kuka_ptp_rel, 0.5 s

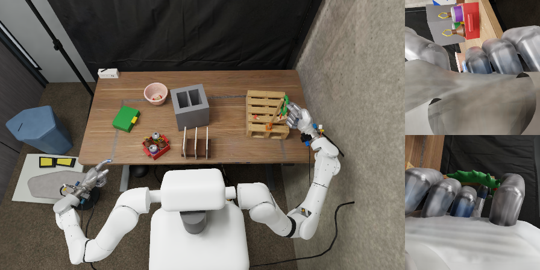R joints -82 -34 53 -111 56 -40 32, 464 -461 374, 46 83 31, -72 15 68, 29, tips -48 -150 218, -49 -198 220, -19 -163 137, 2 -167 131, 22 -172 125. L joints 98 37 -33 -75 -46 -11 -62, 272 461 130, 23 -97 7, 75 13 -65, 91, tips -53 115 214, -58 226 214, -11 152 136, 10 155 132, 31 158 127. Camera -188 -30 1350, 46 -1 -89, -4 -100 -1

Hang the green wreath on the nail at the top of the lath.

R: PTP_REL {A1 -1.85, A2 -0.45, A3 1.84, A4 3.99, A5 -1.62, A6 2.31, A7 5.03}
R: GRIP(31.2)
L: GRIP(91.8)
